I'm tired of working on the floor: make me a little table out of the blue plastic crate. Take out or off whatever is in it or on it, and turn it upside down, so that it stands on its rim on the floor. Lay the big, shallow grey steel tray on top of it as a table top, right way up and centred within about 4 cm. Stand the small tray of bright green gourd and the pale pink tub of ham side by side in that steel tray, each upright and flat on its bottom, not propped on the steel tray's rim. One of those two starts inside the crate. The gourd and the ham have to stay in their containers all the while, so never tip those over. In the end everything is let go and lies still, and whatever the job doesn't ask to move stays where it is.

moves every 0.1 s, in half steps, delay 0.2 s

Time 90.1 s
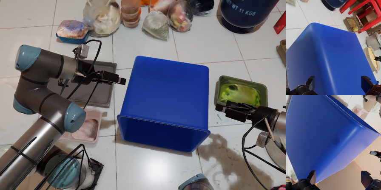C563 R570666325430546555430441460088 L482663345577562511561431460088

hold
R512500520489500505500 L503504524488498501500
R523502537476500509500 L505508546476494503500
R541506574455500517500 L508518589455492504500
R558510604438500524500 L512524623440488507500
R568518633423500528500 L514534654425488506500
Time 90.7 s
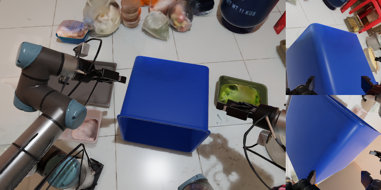C563 R571665328429547552431437463088 L483664348577563508562429465088

R572526654413498531500 L517542674415486507500
R568538670407498530500 L520554683408488507500
R562550678402496529500 L523564687407490507500
R548564678402492527500 L529578677405492508500
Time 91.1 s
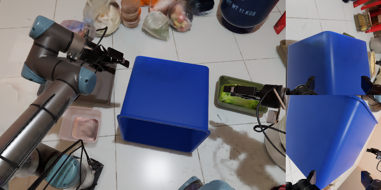C563 R580667343423552536440421486088 L485667367575566491565425492088

R534576675399490524500 L534590665405496508500
R513590658400488520500 L542610627403500509500
R494602641399486516500 L547624595403506510500
R468614602397486510500 L553638535408510513500
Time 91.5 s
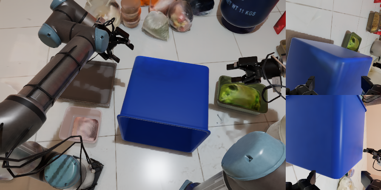C563 R586673364416553511450416518088 L489677387573560468568430523088

R447620571398484506500 L556644486413516514500
R427624529398484499500 L553630452427516514500
R412626496399486497500 L548614435441516512500
R411614473411488494500 L532578445459512509500
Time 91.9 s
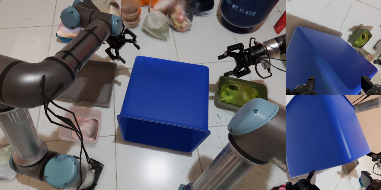C563 R582686376414548484451428549088 L495693391568547444573447544088

R414600460423490492500 L520550461474508505500
R436570466446492494500 L512528478487504504500
R458546474466496497500 L507516488494502502500
R475528484479498500500 L502508493
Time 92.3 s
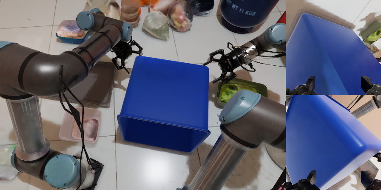C563 R572699373416541464447450569088 L499702385564539434576457548088

R487516491489498499500 L501506496
R493510496494500500500 L501504498
R495508497
R498506499
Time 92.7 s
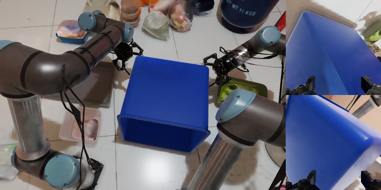C563 R570702372417538460446456572088 L499703384563539433577458548088

R498504501
hold
hold
hold
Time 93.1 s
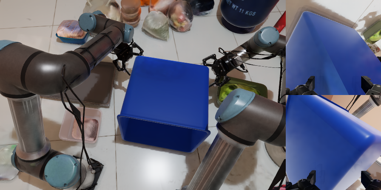C563 R569703371417538460446457572088 L499703384563539433577458548088

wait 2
R498498501 L500500500
R496498499 L504500499
R491500498 L508500498
R489500499 L510500497
R487500497 L511502495
R485498498 L511502495498502499500
R485498498 L511500495
R485498500 L511500495
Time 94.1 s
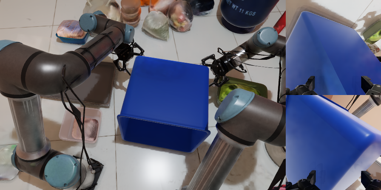C563 R568703371417538460446457572088 L500703384563539433577458548088

R485498500 L511502495
R485500500 L511502495
R485500498 L511502495
R485500498 L513502494
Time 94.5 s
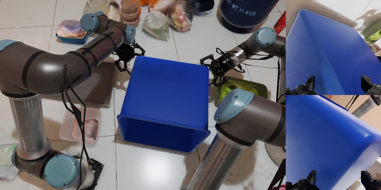C563 R566703371417538460446457572088 L501703383563538432577458548088

R487498497 L511502495
R489498499 L509502495
R491498498 L508502498
R494498500 L506500498
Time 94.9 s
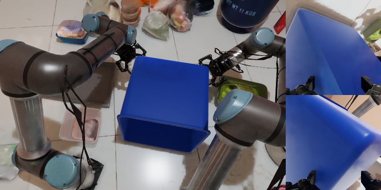C563 R565703371417538460446457572088 L503703383563538432577458548088

R494498500 L506500498
R494498500 L506500498
R494498500 L504500499
R494498500 L504500499
R494498500
R494498500
R494498500 L502500499
R494498500
R494498500
R496498499
R496498499 L501500498
R496498499
R496498499
R496498499
R496498499
R496498499
R496498499
R496498499
R496498499
R496498499
R494498500
R494498500
R494498500
R494498500
R494498500
R494498500
R494498500
R494498500
R492498500 L506500498
R492498500 L508500498
R492492500502500499500 L508494498504502499500
R492486500506500498500 L508488498506502498500
R491474498510500497500 L507476496512500497500
R491462498514500498500 L507462496515500496500
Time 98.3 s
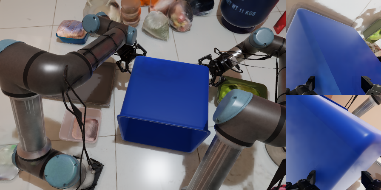C563 R564703371417539460446457572088 L503703383563538432577458548088

R491448498520500497500 L507448496519500495500
R491438498524500495500 L505438496524500495500
R491430498528500496500 L505432496528500494500
R491428498530500496500 L505428496529500494500
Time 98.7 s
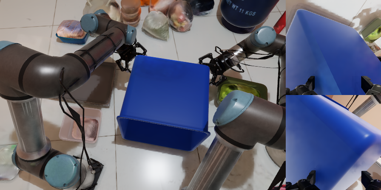C563 R564699371418542462445453569088 L503699383563542435577454545088

R493426498532500495500 L505426495531500493500
R493426498532500495500 L505426495533500493500
R493424498534502495500 L505426495535500492500
R493424498536502494500 L505426495535500492500
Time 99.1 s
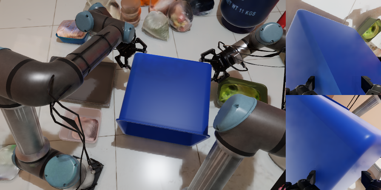C563 R564691371419549468443446562088 L503691382564548440576447538088

R495424495538502494500 L505426495537500492500
R495424495540500493500 L507426494539500491500
R494424493543500492500 L506426492543500490500
R494424493545500491500 L506426492547500489500
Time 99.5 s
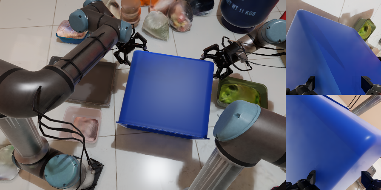C563 R564683370420555476442439554088 L503683382566555448574440530088

R492428494550500492500 L506428490551502488500
R492430494552500492500 L504430491553502489500
R492436492554500491500 L504436491555502489500
R492440492556500491500 L503440489555500489500
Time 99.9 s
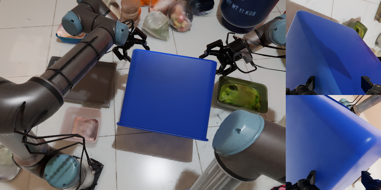C563 R564674370423562487439432541088 L503674381568561460572432517088

R493444490556500491500 L505444488557500488500
R492446488557500490500 L504444486559500488500
R490456480552500492500 L503444474565500486500
R489466470546500493500 L502450464560500485500
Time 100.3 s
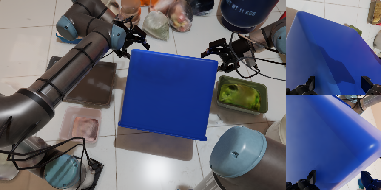C563 R564668369425566502436427525088 L503670381569566470570429505088

R487476462542500494500 L500464456551500488500
R486482466532500495500 L500476463535502490500
R485490463526500497500 L499486459527502492500
R484494459524500497500 L498490455525502493500
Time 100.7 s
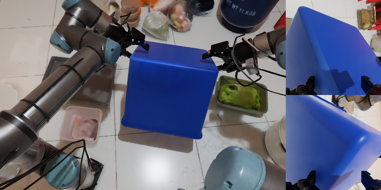C563 R563664366427567514434426512088 L502665377573567486566426488088

R481494447528500496500 L497492445529502492500
R481496447526500495500 L498494442527502492500
R482496459518500497500 L500496456519500495500
R483500461514500498500 L500498456515502496500
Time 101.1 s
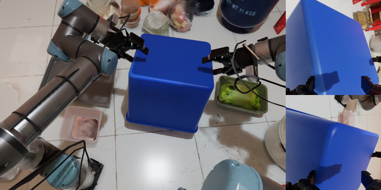C563 R562664361429567520432427505088 L501664373574567492565426481088

R483500461514500498500 L500498456513502496500
R480502452516500500500 L498500455513502496500
R480502450518500499500 L497502451513502496500
R482500457515500500500 L497500461512502497500
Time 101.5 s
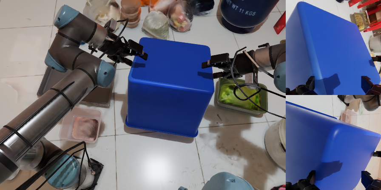C563 R562665357430567523431427502088 L501665368575567496564427477088

R477502446518500499500 L497502461512500497500
R477502448516500500500 L497502459512500497500
R480504452516500500500 L496504455513502496500
R482504451516500500500 L495504454513502496500
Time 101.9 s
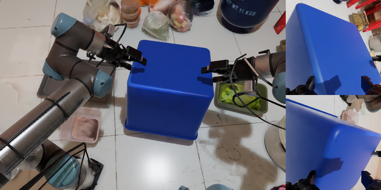C563 R561665352430567527430428498088 L500666363575566500564428473088

R478508442518500499500 L495506452515502496500
R479508441518500499500 L495506452515502496500
R481510447516500500500 L497508451515502496500
R480510443518500499500 L495508452515502496500
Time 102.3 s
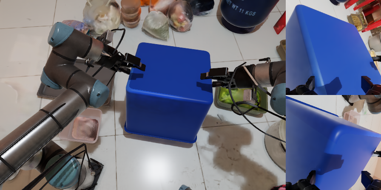C563 R560666348431566530430429494088 L499667358576565503563429469088

R481510445518500499500 L495510452515502496500
R482512449516500500500 L495510452515502494500
R482512451516500500500 L495510452515502494500
R485512454515500500500 L495510452515502494500
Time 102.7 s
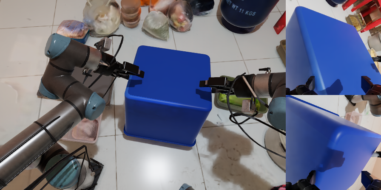C563 R559668341432564535429430489088 L498668353576564507562430464088

R486512456516500498500 L495510454515502496500
R486514456516500498500 L495512454515502496500
R486516456516500498500 L495514454515500496500
R488516458516500500500 L496514455515500496500
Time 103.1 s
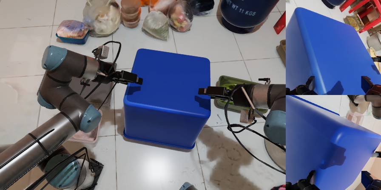C563 R557670336432563539428432484088 L497670347577563511561432460088

R489520461518500499500 L494518458517500495500
R490524463520500498500 L496522462521502494500
R488528466522500498500 L496526464523502494500
R490526472520500498500 L498524469519502495500
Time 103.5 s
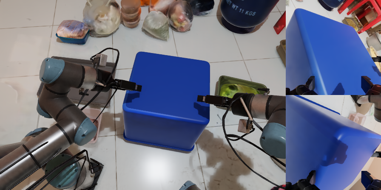C563 R557672331433560543427434480088 L496672342578561515560434456088

R492530479522500498500 L498528478521502494500
R492534486524500497500 L499532482523502494500
R493530490520500497500 L501528487519502495500
R494528493518500497500 L501526489517502495500
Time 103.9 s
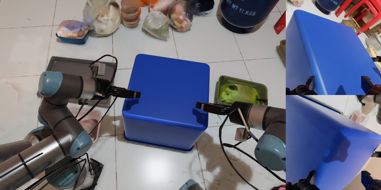C563 R556676328434557548427437474088 L495676339579558520559437450088

R494528493514500498500 L500528492516502498500
R502526491510500499500 L492526494510502499500
R510526491510500499500 L484524496510500499500
R530510481510500499500 L462502496508500500500
